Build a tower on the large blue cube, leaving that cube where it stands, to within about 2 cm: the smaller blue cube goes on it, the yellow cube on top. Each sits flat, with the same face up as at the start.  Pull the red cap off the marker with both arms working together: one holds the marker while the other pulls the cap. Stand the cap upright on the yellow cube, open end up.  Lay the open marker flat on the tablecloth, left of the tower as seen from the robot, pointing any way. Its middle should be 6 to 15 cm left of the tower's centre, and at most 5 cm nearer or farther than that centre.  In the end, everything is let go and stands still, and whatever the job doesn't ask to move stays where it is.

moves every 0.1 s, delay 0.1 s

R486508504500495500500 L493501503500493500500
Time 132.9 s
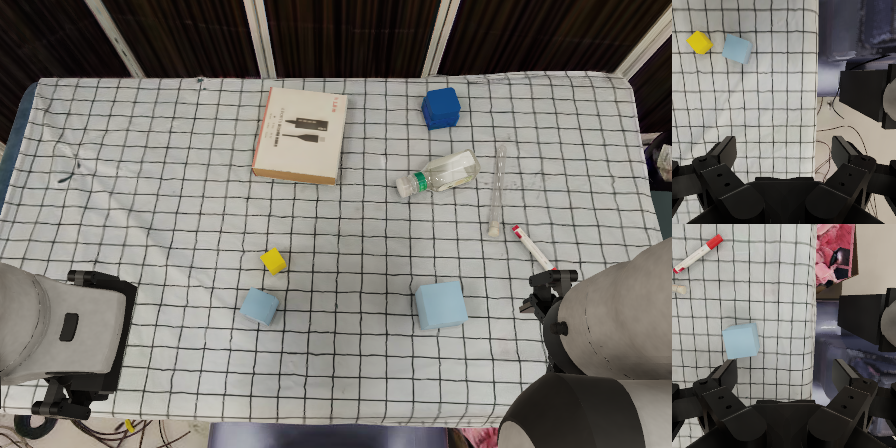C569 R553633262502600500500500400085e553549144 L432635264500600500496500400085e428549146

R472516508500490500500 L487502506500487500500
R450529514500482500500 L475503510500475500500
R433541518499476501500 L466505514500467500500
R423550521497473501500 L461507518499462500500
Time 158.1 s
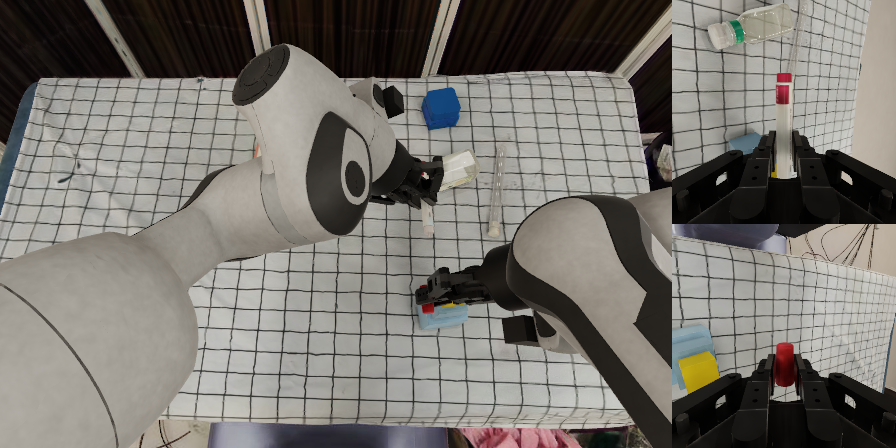C569 R528650280442581499419442499017e554541178 L530649318557582500582443501014e443553221

R517498500525490512490 L476534469500502519490
R523500506532487516490 L468543454501502525490
R526502508536485518490 L462549444502501530490
R525503509537484519490 L459548438502501531490
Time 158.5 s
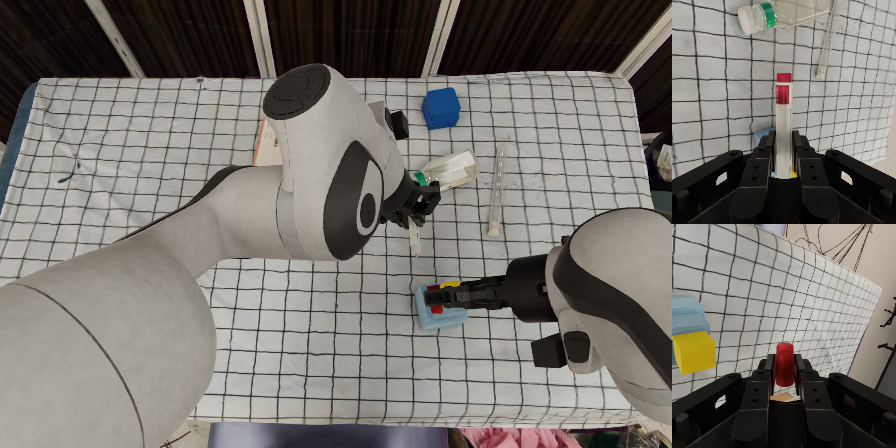C569 R533649282429569513431435469017e556541177 L524661309537593498593463501014e445552219

R521505510536483519490 L460551441502501529490
R518508512536482519490 L462554446502502526490
R516512513535482519490 L469562458502502520490
R516514516535481519490 L476570468502502516490
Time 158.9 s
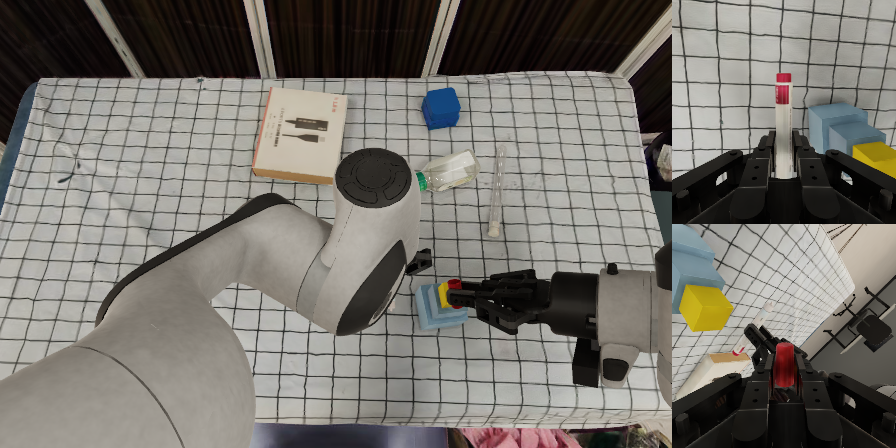C569 R538648283413545522453443432017e560542186 L516677292509600499600491501014e449552217

R516518516535481519490 L486567482502502510490
R516521515536481519490 L493564492501502506490
R515526513536481520490 L496544500500502503490
R513528511535481520490 L495525504
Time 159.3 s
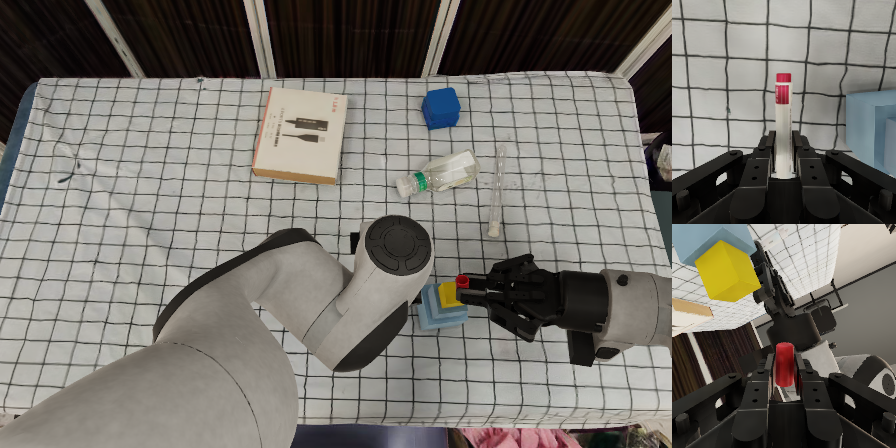C569 R541651285403519515479469407017e564548209 L514695286501600499600499502014e454555220

R510527510531484518490 L495510506
R507525509526485516490 L495501508502503501490
R505517507517490511490 L495499506502503501490
R505508504509494506490 L495500505501503501490
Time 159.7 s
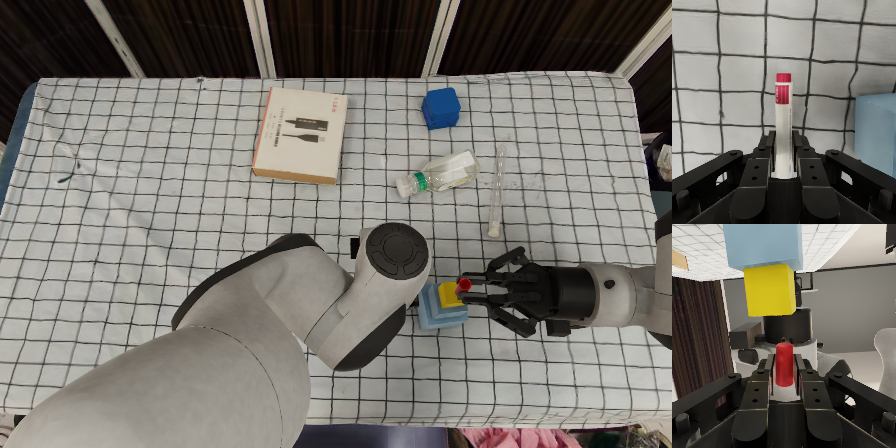C569 R542659287400499504496497400017e569560229 L514698287500600499600500501014e456557223

R505501502503497502490 L495500503
R506495499 L497501501
R505493498
R505494497
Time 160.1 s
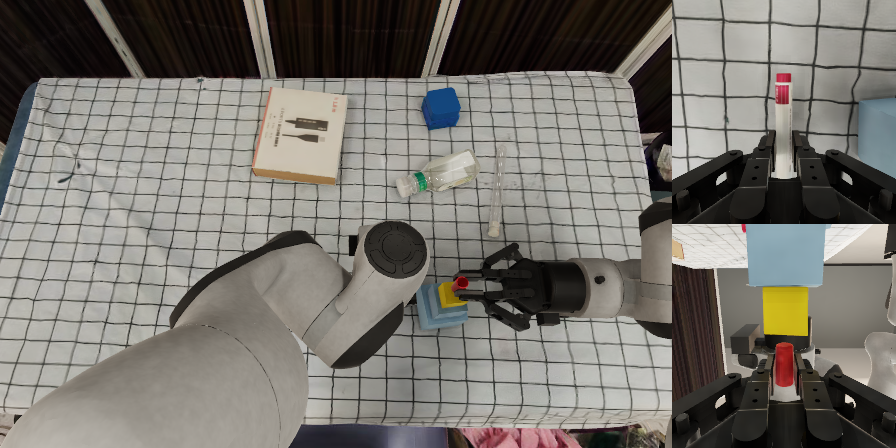C569 R543660289400497502498500400017e570564234 L513698287499600500600501501014e456558223

R504495496
R502497496
R500498496
R499498498
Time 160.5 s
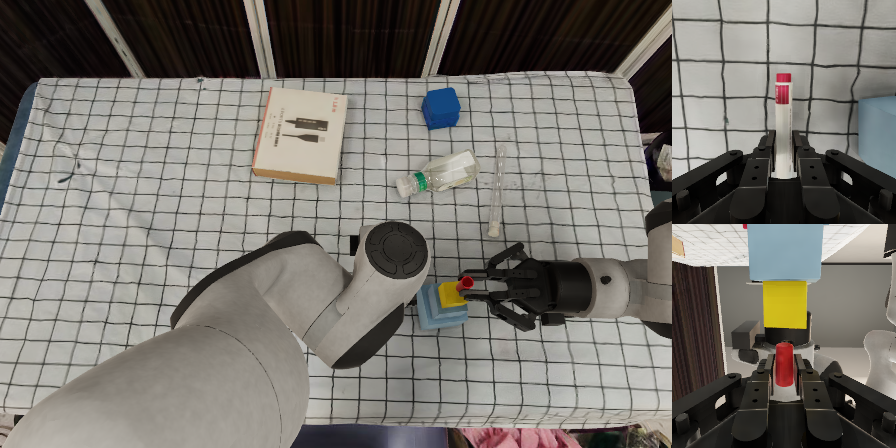C569 R544659288400497501499500400017e571564234 L513698287499600500600501499014e456558223

R498499499
hold
hold
hold
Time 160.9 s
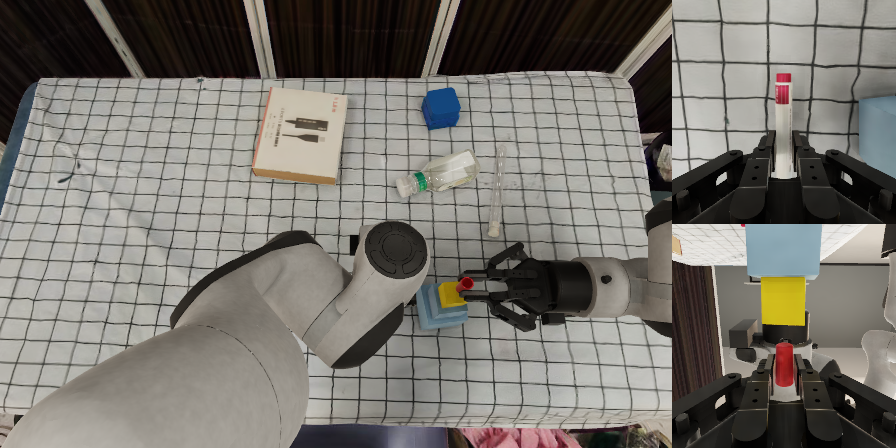C569 R543659288400497501499501400017e571563233 L513698287499600500600501499014e456558223

hold
R499506500 L499508499
R498512500 L499516499
R498517500 L500522499
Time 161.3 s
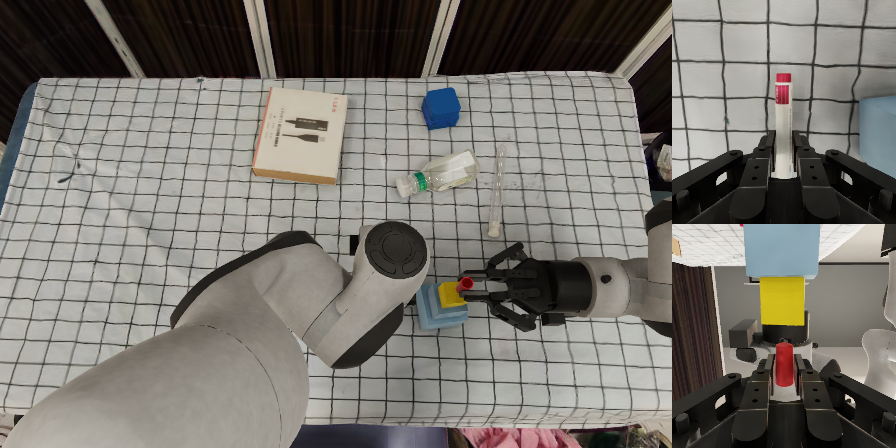C569 R543659288400497501499500400017e571564234 L513699287499600500600501499014e456558223

R498522501 L501525500
R499520501 L502519501
R500517501 L502512502
R501514502 L503505503
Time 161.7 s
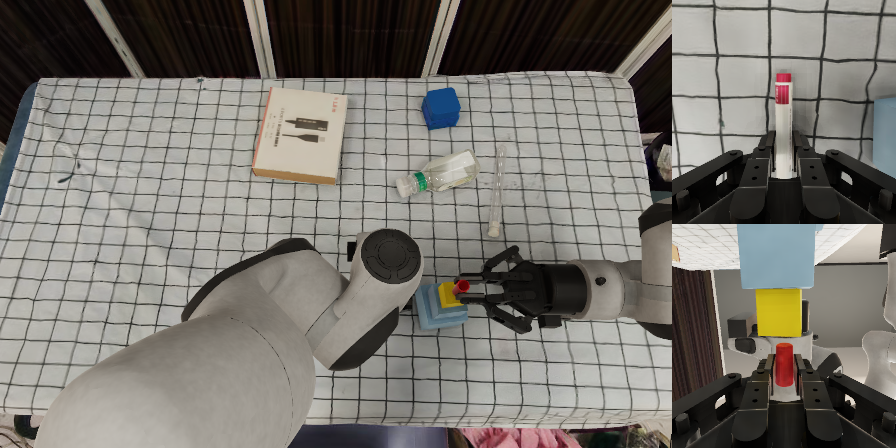C569 R542661287400497500500498400017e571564234 L512705286499600499600501499014e457560225

R502511503 L503500504
R502510503 L503499505
R501510504 L503499505
R501509503 L503499504
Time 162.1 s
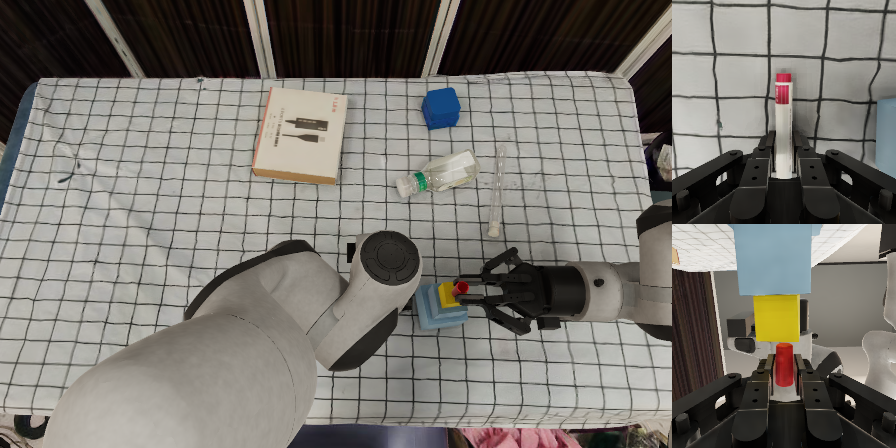C569 R543662287400497501499498400017e571565235 L512705287500600499600500499014e458561226

R501507504 L502500503
R501505504 L502501502501500500531
R501502504 L501501501500499500531
R500499503500500501535 L500502500500499500531
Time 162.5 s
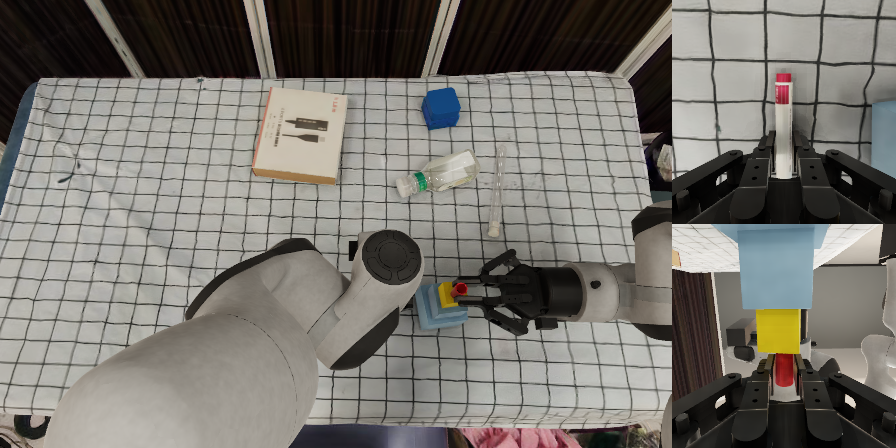C569 R543665287400498500500499400017e571566236 L513705287500600500600500499025e458561226

R500497502500500501535 L500502500500499500521
R499496501500501501535 L500488500500499500509
R499496501500501501525 L500473500
R511495500500501501512 L489453499
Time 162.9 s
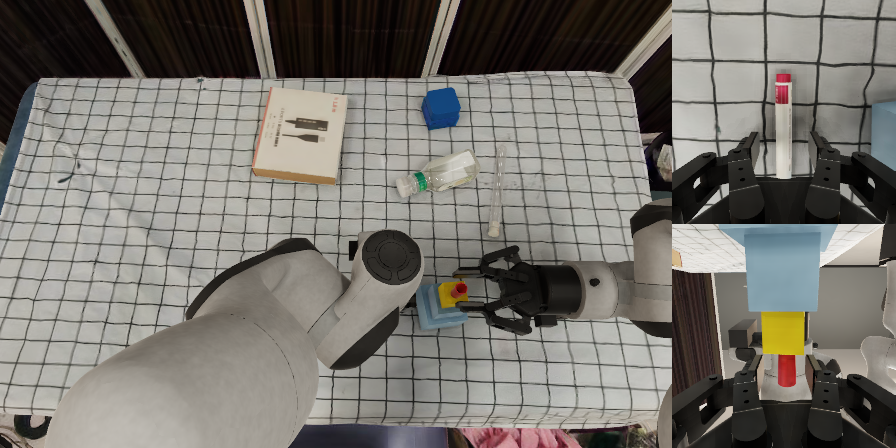C569 R543665288400498500500500400051e572567237 L513703288500600501600500499045e457559224

R524494499 L476435497
R542489499 L467433494
R557486497 L461437491
R558485495 L468458486
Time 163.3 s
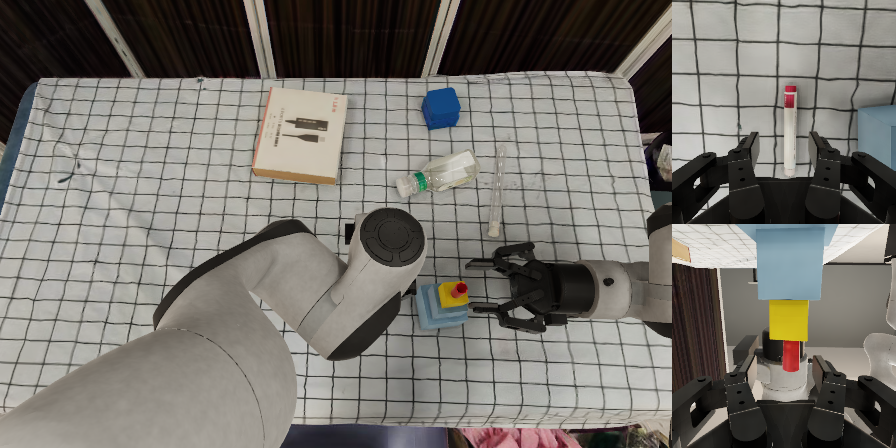C569 R554661289400496504496502400051e576567236 L507686292499600502600501500045e452554218

R552485495497497499500 L477477483497500499500
R532491496496496499500 L487491483497500499500
R514496496496495499500 L493498484497501498500
R502501496496495499500 L495499486497501498500
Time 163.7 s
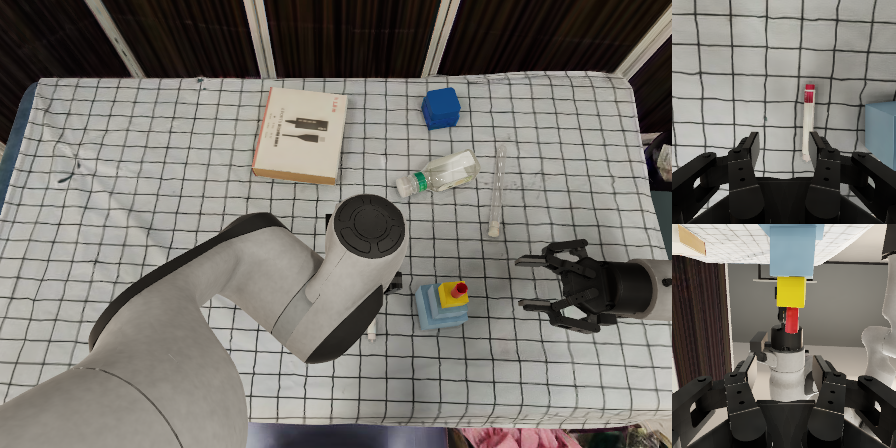C569 R565657289400495505495503400051e580568235 L504683290498600502600502500045e448550213

R497503495496495498500 L497498488497501498500
R497503494496495498500 L497496490
R497503494496496498500 L497495493
R498501496497497498500 L498495496
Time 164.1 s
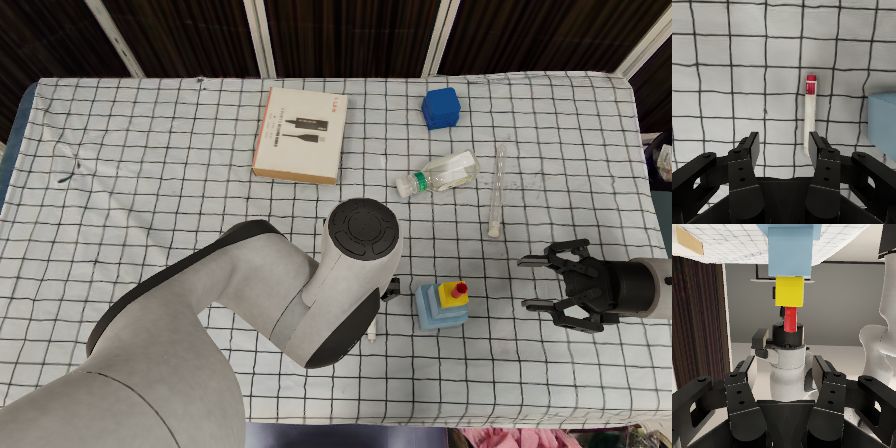C569 R564658288400496502498501400051e580569235 L503683288500600500600500499045e448550213

R499501498498498499500 L498496498
L499498499
hold
hold
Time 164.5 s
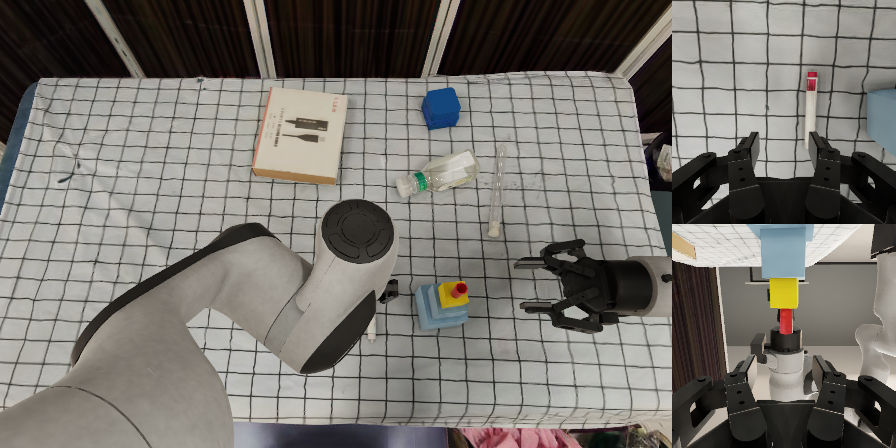C569 R564658288400497501499500400051e580569235 L503682287500600500600500499045e447549211

L501502501
L501502501
L501502501
L501502501
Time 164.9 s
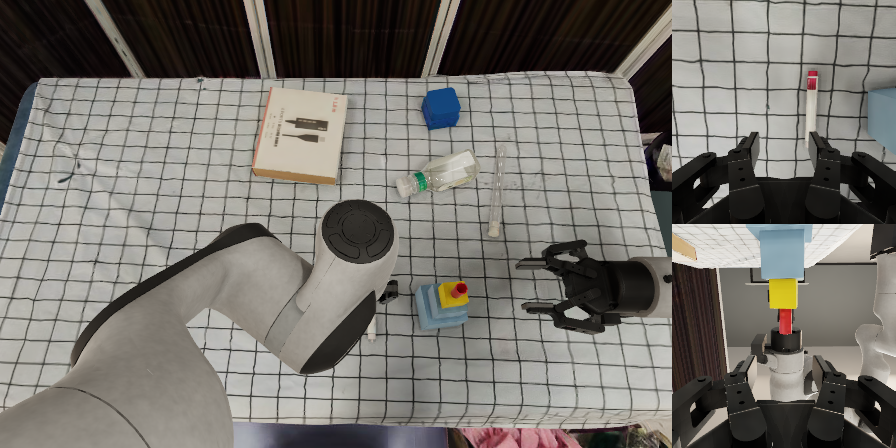C569 R564658288400497501499499400051e580569235 L503682287500600500600500499045e447549211

L501502502
L501502502
L501502502
L501502502
L501502502
L501501502
L501501502
L501501502
L502500502
L501500502
L501500502
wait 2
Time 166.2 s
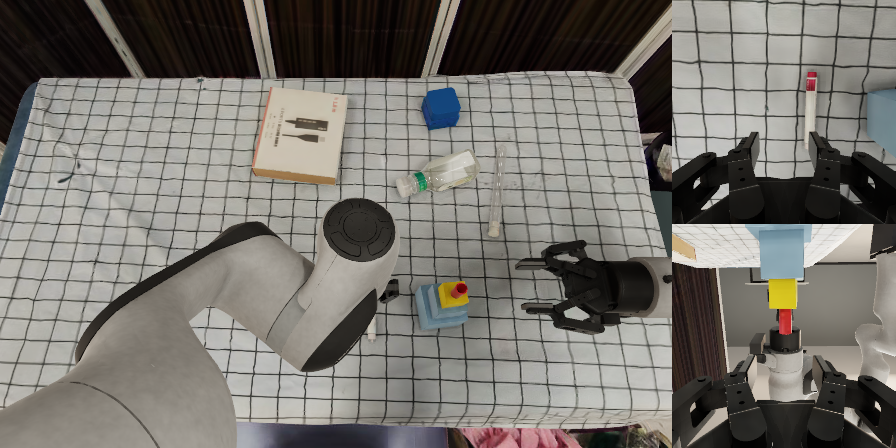C569 R564658288400497501499499400051e580569235 L503682287500600500600500499045e447549212

done
